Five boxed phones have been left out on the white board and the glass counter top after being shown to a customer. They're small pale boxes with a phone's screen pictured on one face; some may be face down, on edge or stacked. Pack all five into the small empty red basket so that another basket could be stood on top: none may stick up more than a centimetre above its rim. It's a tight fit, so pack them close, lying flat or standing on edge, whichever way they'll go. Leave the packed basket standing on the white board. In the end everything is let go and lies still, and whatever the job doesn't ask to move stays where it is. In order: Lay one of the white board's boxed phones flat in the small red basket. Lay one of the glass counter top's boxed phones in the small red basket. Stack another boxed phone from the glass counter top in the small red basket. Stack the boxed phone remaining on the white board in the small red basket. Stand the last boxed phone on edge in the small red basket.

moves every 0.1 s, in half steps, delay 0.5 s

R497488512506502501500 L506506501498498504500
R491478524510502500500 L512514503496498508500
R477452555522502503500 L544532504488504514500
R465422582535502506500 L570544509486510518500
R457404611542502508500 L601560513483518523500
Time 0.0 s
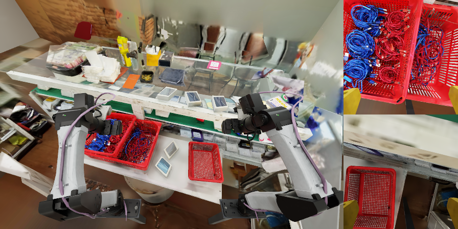C549 R575641349502588547600498499094 L423641350503589546600499496094

R454400628544502509500 L612572518478520527500
R459420630536504505500 L617576521480520530500
R459438624528504501500 L617576524483518533500
R469458597522504499500 L615574518491520534500
R476468571516504498500 L615572515498522537500
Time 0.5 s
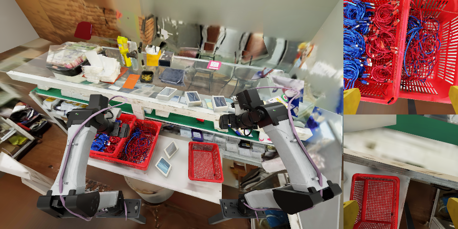C549 R571636356501585553600499500094 L433646349500592539599505487094

R490476536512504499500 L619570510505526536500
R498474517510504500500 L620570509508528537500
R501480504507504500500 L626574510509530531500
R501482504507502500500 L632574515508532524500
R501484504507502500500 L617580528503530508500
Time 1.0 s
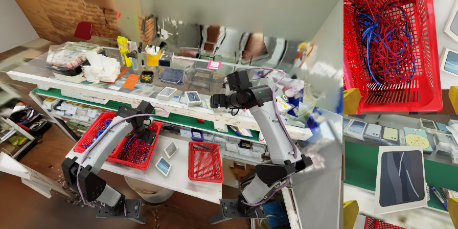C549 R562627379499576565600501501094 L461663351490596525590520461094

R500484503507502500500 L602588538496526498500
R500484503507502500500 L565592546487518487500
R500486503 L545594549479512483500
R500488503 L524572542481508482500
R500490503 L514554532483506485500
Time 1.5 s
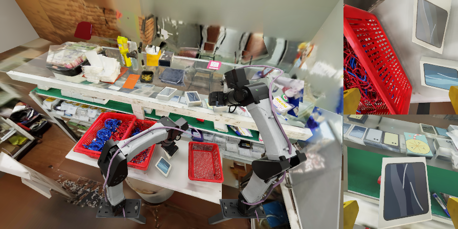C549 R562626382499574567600500500094 L488681349477593528571536439094

R500492500 L512528516490506490500
R500494500 L509516506494504495500
L506510501
L501510502
L498508501
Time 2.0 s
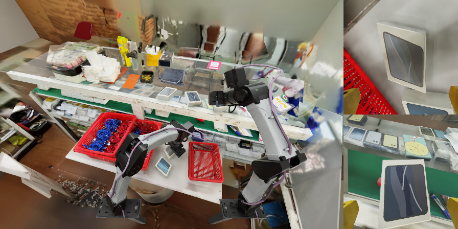C549 R562624383501573568600499500094 L497699356484596521567527431094

L498508501
L498504501
hold
L500496503
L501496504
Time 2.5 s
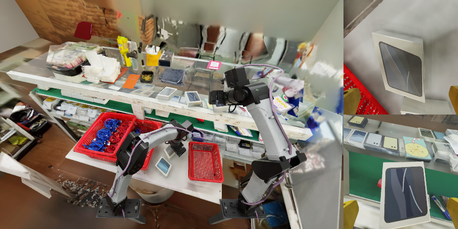C549 R562624383501572569600500499094 L499701357487597519566523429094

hold
hold
hold
hold
hold
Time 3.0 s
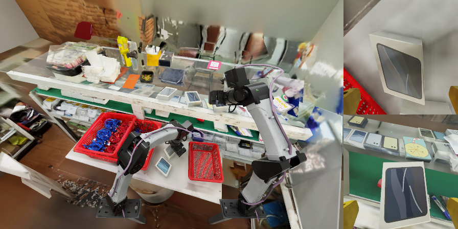C549 R562624383501572569600500499094 L499702358488597519566522428094

L504508499496498491500
L511516501492496483500
L505536506487492477500
L495556506485488474500
L488568504482488476500
L488570501484490479500
L500552503489494483500
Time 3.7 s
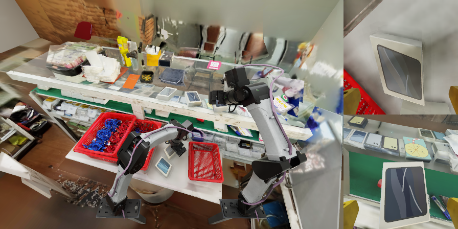C549 R562623383501572569600500499094 L500702358489598517567520429094

L506538498493498488500
L509522498497500492500
L506514495
L502510493
L501510494
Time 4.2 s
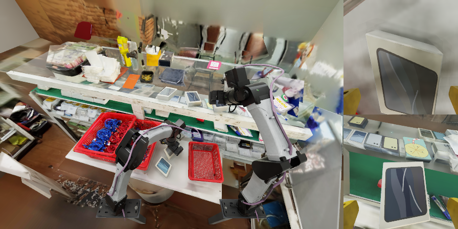C549 R562623383500572569600500499094 L496711360499600507575506434094

L500510493
L500510493
L500510493
L499506496
hold
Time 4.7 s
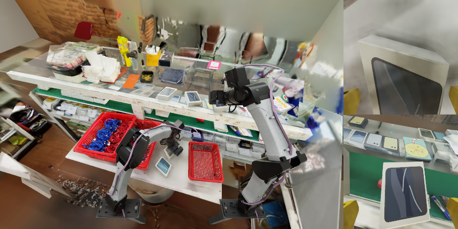C549 R562623383500572569600500499094 L497714360503600506575502434094

hold
hold
hold
hold
L500498500500500500460
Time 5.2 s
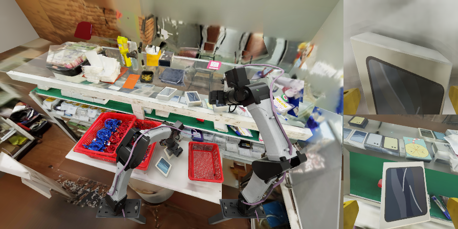C549 R562623383500572569600500499094 L497715359503600505575501434094

L500498500500500500460
L500498500500500500475
L500498500500500500487
L500498500500500500487
L500498500500500500487
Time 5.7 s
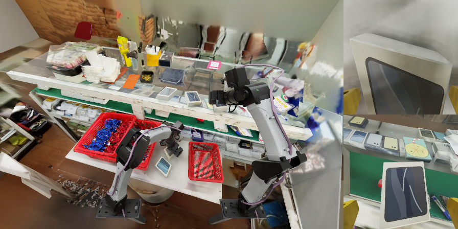C549 R562623383500572569600500499094 L497715360503600505575501434085

L496490498502500506490
L489480496506500511490
L492452493512506519490
L492424493519508525490
L503386488527520532490
L520352490533530527490
L550326497537548519490
L569314498540560512490
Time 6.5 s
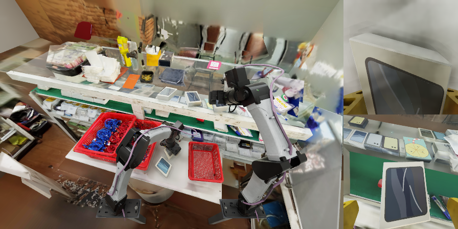C549 R562623383500572569600500499094 L497715359503600505575501434065

L598330493536572508490
L616354484534582504490
L635400482528582501490
L646448484524580502490
L636498489520568503490
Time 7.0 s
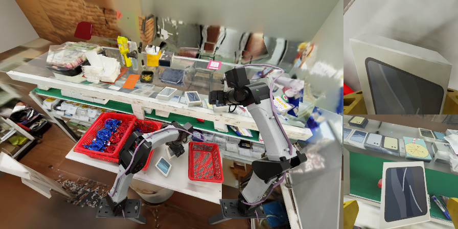C549 R562623383500572569600500499094 L502703355488598516559520422065

L621516493518558501490
L588504500518542497490
L574480508517528489490
L552458518518516484490
L539448521517508482490
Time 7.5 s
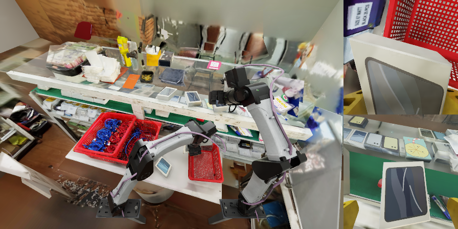C549 R562624383500572569600500499094 L528685350503595532515531406065

L529450518515504483490
L527452515513500485490
L527452515513500485490
L525452516513500485490
L522454516512498486490
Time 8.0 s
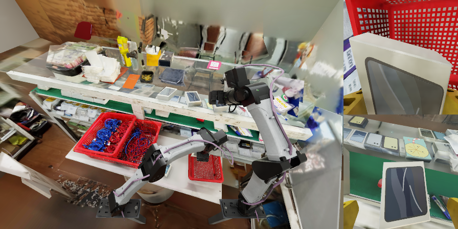C549 R562624383500572569600500499094 L540693346505595532491532406065

L515462513510498487490
L509472508507498492490
L502482506505500496490
L498482501
L498484501
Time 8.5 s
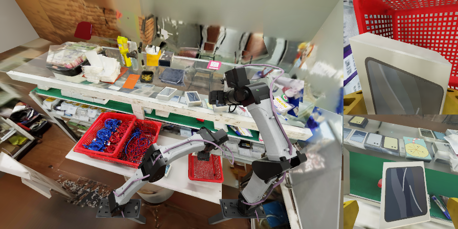C549 R562624383500572569600500499094 L542691347508594534490534407065

L500484500
L500484500
L499486498
L499490498
L499496498
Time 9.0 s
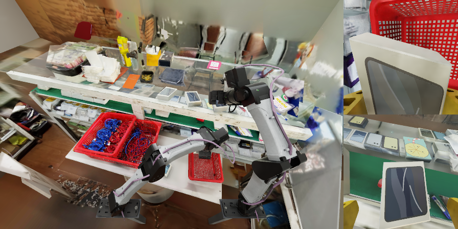C549 R562624383500572569600500499094 L543690349511592537492538408065

L499504498
L499508498
L497508500
L499508498
L499508498
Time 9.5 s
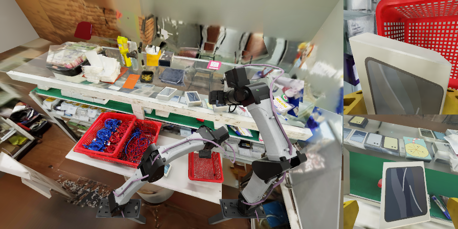C549 R562624383500572569600500499094 L544687349513592538492539408065

L499508498
L500508500
L500508500
L500508500
R498510501494500499500 L504512502500500497490
R500518503490498500500 L509518506
R501534514486498501500 L511540504501500494490
R500546530481498502500 L511558504
R501558537481500502500 L505584504
R504560538483500501500 L505584504500500497490
R501548524486500501500 L510578507501500494490
R501536517490500500500 L512572509502500493490
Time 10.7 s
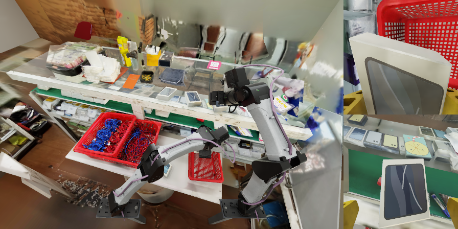C549 R562625382500574568600500500094 L544687349513592538492539408065

R501528514492500499500 L512566509501500494490
R501522512 L505568506
R500518510 L502556506
R502516509 L498554504
R502512509 L495550504
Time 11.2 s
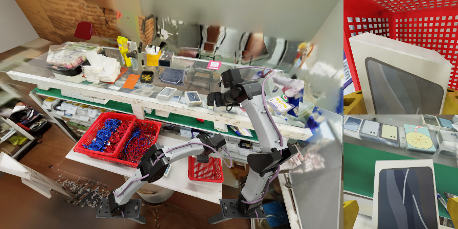C549 R562632387499579561600501500094 L543702349511592537491538408065

R502508509 L494546502
R502502506 L493544500495500504490
L490544500495500506490
R500494500 L490544500495500506490
R500494500 L490544500495498506490
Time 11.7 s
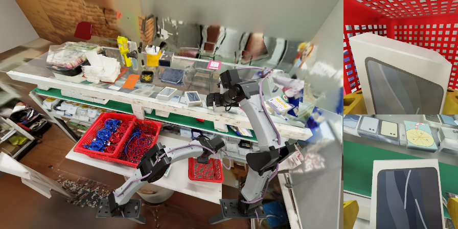C549 R562635388500581559600501500094 L545706350514591538492540409065

L490542500494498505490
L490532500
L494516499
hold
hold
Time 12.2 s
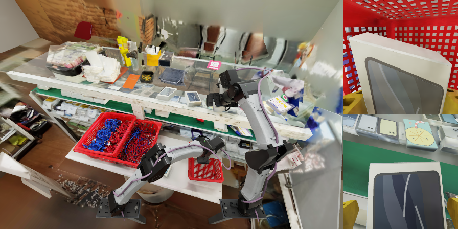C549 R562636388500582558600501499094 L545707350514591538492540409065

R500502500500500500460 L500502500499500498514
R500502500500500500460 L500504500500500500508
R500502500500500500476 L500502500500500500505
R499502498501498502488 L495504494
R499502498501498502487 L492504493
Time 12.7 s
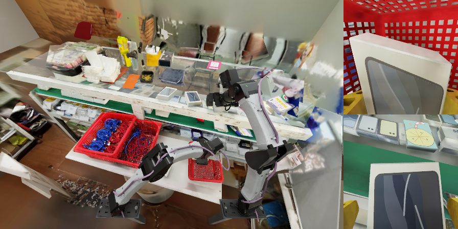C549 R562635388500581558600501499094 L544711350512592537491538408065

R499502498500500500487 L492504493
L492504493
L490498493496500505500
L487492490496500508500
L484470489496500508500
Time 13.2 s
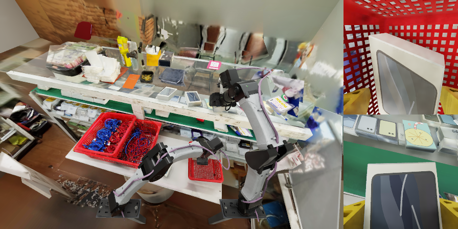C549 R562635388500581558600500499065 L545711351514592538492539408072

L486446491496500508500
L496406498500500500500
L502372503502498493500
L489350509507494487515
L473332513511490481515
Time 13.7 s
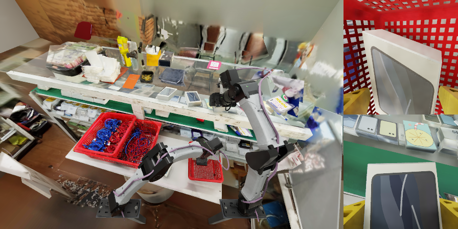C549 R562635388500581559600500500066 L543712350511592536491537408072

L443326521513484477509
L425328527515480473500
L409340529515478473500
L405352530513476475500
R500492497504500502490 L412360537514474472500
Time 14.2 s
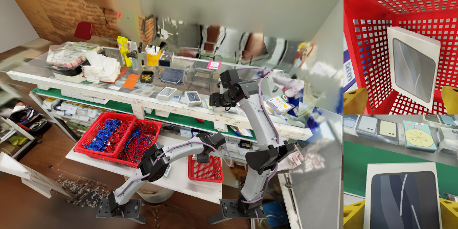C549 R562635388500581559600500500066 L543698350512592537492538408082

R499482496508500501490 L416364542514474469500
R490462477514494505490 L419370549513472467500
R482442461519490508490 L421370555513472465500
R464432424516474518490 L429366559511472459500
R449420393516458528490 L438356560512472453500
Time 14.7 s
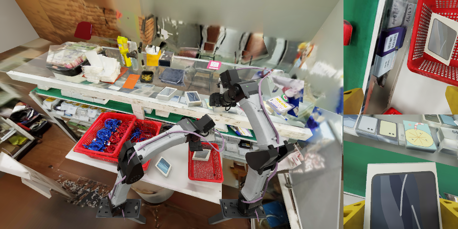C549 R562635388500581559600500500066 L529667356523585547511546412087

R434422371515440539490 L440358566509472443500
R429426361514428545490 L439368569504472436500
R433452370515422536490 L428404583494470429500
R438478383517420525490 L423426597489468423500
R454520407521422504490 L429454598486470425500
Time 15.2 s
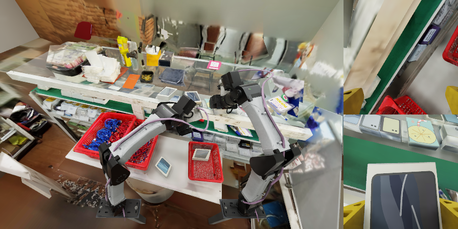C549 R561635382495581558600503504066 L513645369528576559537549421087

R463544425526424491490 L439464595486474430500
R467564437535422480490 L469472572490484444500
R464572447541418478490 L491480554493492458500
R458578452547412486490 L512482529498500471500
R454578460548410494490 L519478515503504480500
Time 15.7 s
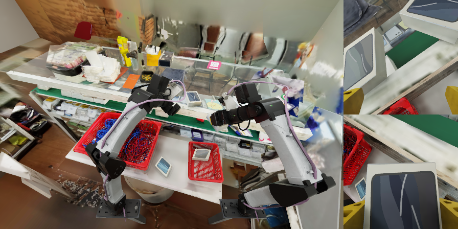C549 R552635355460581543589524538066 L494629387536565567570528435087

R450584465544408504490 L519474508507504487500
R443586468540406512490 L514476509507502490500
R444580473535412519490 L513478510507502492500
R445572474530418520490 L512480509507502492500
R449538486527436522490 L509482508506502495500
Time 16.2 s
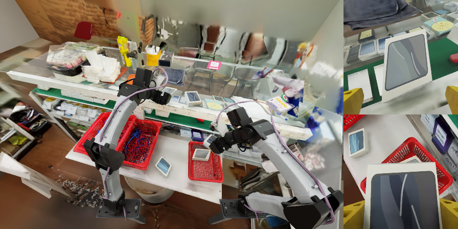C549 R550660337458587524567512573066 L485628398543561567583503444087

R454516495524450522490 L508488507505502496500
R459490506521466521490 L504494505
R464478510517476519490
R469474509513482517490
R471474505511484517490
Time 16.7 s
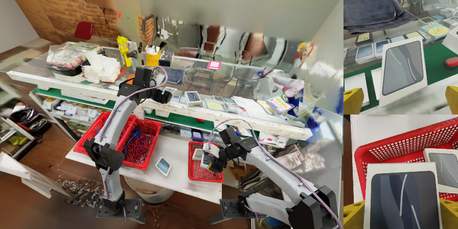C549 R547685326452587506528509596066 L486626399546558567583500444087

R472474503511486517490
R472474503509488516490
R477476503508490514490
R484480502506492511490
R491482504505496506490
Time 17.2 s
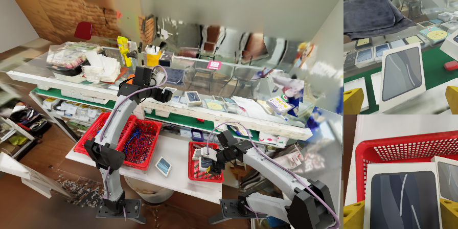C549 R544689326449586504515504599066 L487625400547556568582500443087

R495486506504498505490
R498488507
R499490506
R501492504
R501496504
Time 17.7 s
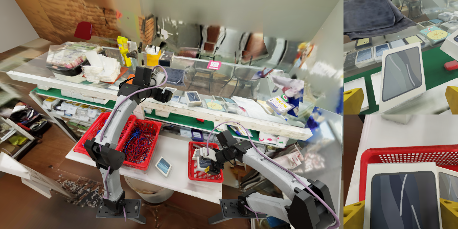C549 R541688326444583503509503600065 L487625400547556568582500443087

hold
hold
hold
hold
R499508496493500500490 L502508503498500501500
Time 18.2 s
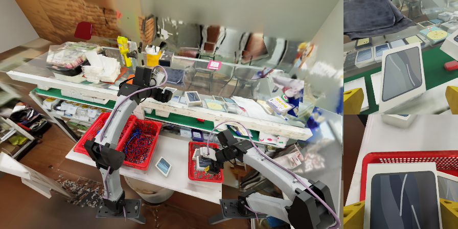C549 R541686326442581503508502600065 L487625400547556568582500443087

R498514494487498503490 L503514508497500502500
R496534495471498505490 L511528517494500505500
R498554497456498506490 L517540525492500506500
R499574498446498506490 L519548525492500506500
R498584494445498507490 L519554521490500507500
R499582486455496507490 L515540513495500506500
R499574478465498507490 L512526509496498505500
R498556474476498505490 L510510503
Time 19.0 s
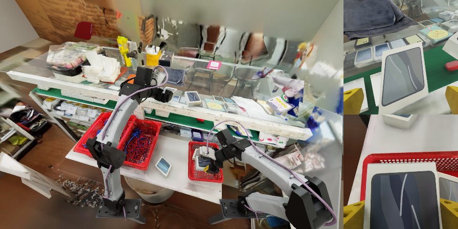C549 R540688327441581498508508599065 L488627402547557567582500443087

R500548467481498505490 L510502500
R504540459481498502490 L509500498
R508534454480498500490 L509498498
R509526456480500500490 L509498498
R509526456480500497490 L509498498
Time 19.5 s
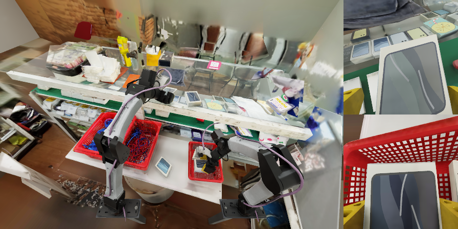C549 R540704329440577479508532594065 L489636406544562564583499444087

R510526454480500497490 L506500498
R510526454479498496490 L504500499
R513526455479500496490 L500502500
R513526457480498493490
R513526457481500492490
